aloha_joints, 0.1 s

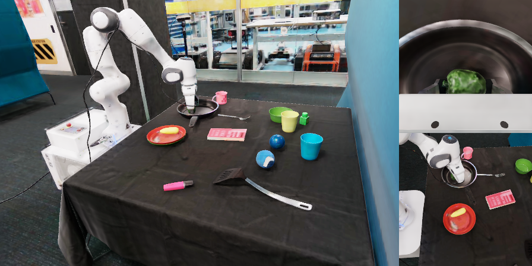R joints 6 -6 24 -153 5 150 45, 362 205 30, 1 0 -100, -46 89 0, 53. Camera 1009 -917 558, -42 78 -47, 90 44 -9
[0.098, -0.101, 0.426, -2.673, 0.079, 2.610, 0.779, 0.65]

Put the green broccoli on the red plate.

[0.100, -0.119, 0.425, -2.671, 0.091, 2.591, 0.771, 0.16]
